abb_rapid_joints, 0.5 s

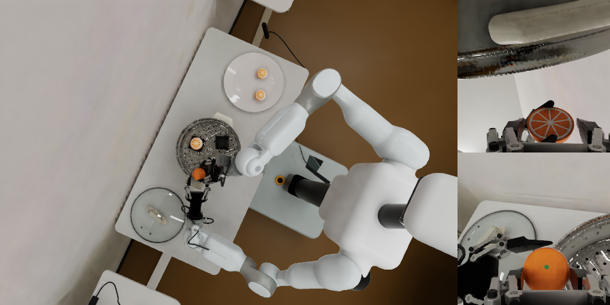R joints 26 72 -62 88 136 -21 50, 590 171 303, 48 45 -75, 39 -88 -27, 53. L joints 27 -53 2 -53 123 29 -76, 592 173 304, 33 -92 22, 92 37 15, 65. Camera 511 78 1466, 1 -4 -100, -89 -45 1
T_ROB_R: MoveAbsJ [26.3,72.5,-61.6,88.2,135.6,-20.9,49.6], vmax, fine, tool0;
T_ROB_R: g_MoveTo 53.4;
T_ROB_L: MoveAbsJ [26.8,-52.8,1.8,-52.9,122.6,28.8,-75.7], vmax, fine, tool0;
T_ROB_L: g_MoveTo 64.7;

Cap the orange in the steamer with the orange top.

T_ROB_R: MoveAbsJ [26.6,71.0,-61.4,88.6,135.7,-21.9,49.1], vmax, fine, tool0;
T_ROB_R: g_MoveTo 47.0;
T_ROB_L: MoveAbsJ [29.2,-50.5,0.8,-53.2,119.4,27.6,-77.0], vmax, fine, tool0;
T_ROB_L: g_MoveTo 68.3;
